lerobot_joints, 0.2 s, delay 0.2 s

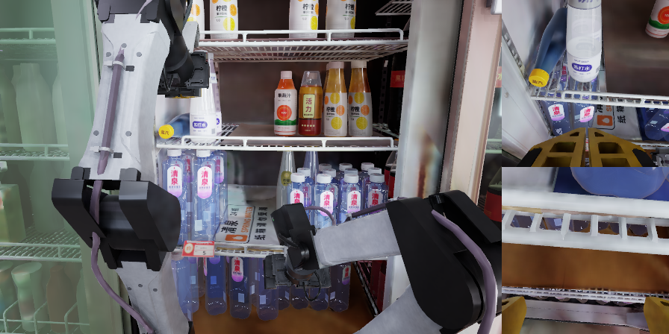R joints 28 56 25 -12 21 14, 276 -60 240, 78 2 -63, 7 -100 6, 81. L joints -1 71 134 -88 -2 -3, 210 148 642, 91 3 -42, 5 -100 3, 0. Camera -432 -16 651, 97 7 -22, 8 -100 0
{"right_j1.pos": 28.1, "right_j2.pos": 55.8, "right_j3.pos": 25.1, "right_j4.pos": -12.0, "right_j5.pos": 20.8, "right_j6.pos": 13.8, "right_grip.pos": 86, "left_j1.pos": -0.5, "left_j2.pos": 70.7, "left_j3.pos": 133.7, "left_j4.pos": -88.1, "left_j5.pos": -1.8, "left_j6.pos": -3.1, "left_grip.pos": 0}

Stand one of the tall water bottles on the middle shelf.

{"right_j1.pos": 37.7, "right_j2.pos": 71.3, "right_j3.pos": 16.2, "right_j4.pos": 12.4, "right_j5.pos": 32.9, "right_j6.pos": 20.1, "right_grip.pos": 85, "left_j1.pos": 1.3, "left_j2.pos": 71.3, "left_j3.pos": 138.9, "left_j4.pos": -87.0, "left_j5.pos": -0.8, "left_j6.pos": -0.4, "left_grip.pos": 0}
